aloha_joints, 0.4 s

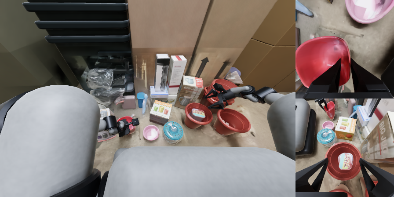R joints -22 71 -26 -83 28 -15 -75, 486 -340 272, 11 70 -71, 99 -15 0, 87. L joints -23 64 -65 -113 8 37 -15, 372 200 90, 23 -19 -95, -93 -32 -16, 25. Torso joints 17. Base. Camera 66 59 736, 70 0 -72, 0 -100 1
[-0.405, 1.117, -1.131, -1.979, 0.143, 0.650, -0.265, 0.28, -0.382, 1.246, -0.446, -1.444, 0.490, -0.255, -1.305, 0.97, 0.017, 0.000, 0.000, 0.000]

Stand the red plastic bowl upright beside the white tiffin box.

[-0.405, 1.109, -1.131, -1.977, 0.136, 0.652, -0.271, 0.29, -0.382, 1.246, -0.446, -1.444, 0.490, -0.255, -1.305, 0.98, 0.017, 0.000, 0.000, 0.000]
